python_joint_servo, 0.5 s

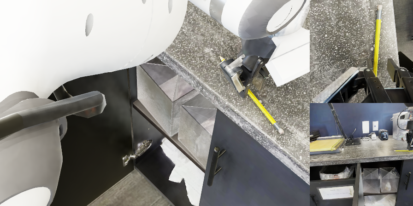R joints -4 53 9 -70 -6 121 -76, 748 35 26, -3 1 -100, -99 16 3, 31. Camera 306 -244 705, 36 43 -83, 77 -64 0
arm.servo_j([-0.062, 0.919, 0.159, -1.215, -0.102, 2.107, -1.329])
arm.gripper.move(0.031)

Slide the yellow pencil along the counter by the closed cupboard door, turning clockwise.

arm.servo_j([-0.046, 0.943, 0.148, -1.214, -0.116, 2.156, -1.293])
arm.gripper.move(0.032)
